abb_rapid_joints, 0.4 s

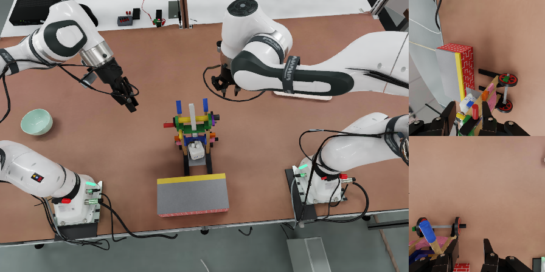R joints 28 -22 27 -131 9 111 52, 235 -143 333, 3 -2 -100, 0 -100 2, 38. L joints -33 -25 -2 -140 -35 100 -119, 210 208 331, -47 -35 -81, 86 -1 -50, 38. Camera -264 -18 1050, 42 -2 -91, -8 -100 -1
T_ROB_R: MoveAbsJ [28.4,-22.4,27.1,-130.8,8.8,111.3,51.6], vmax, fine, tool0;
T_ROB_R: g_MoveTo 38.4;
T_ROB_L: MoveAbsJ [-32.8,-24.8,-2.3,-140.5,-35.4,99.5,-118.5], vmax, fine, tool0;
T_ROB_L: g_MoveTo 38.3;

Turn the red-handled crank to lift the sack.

Stop;
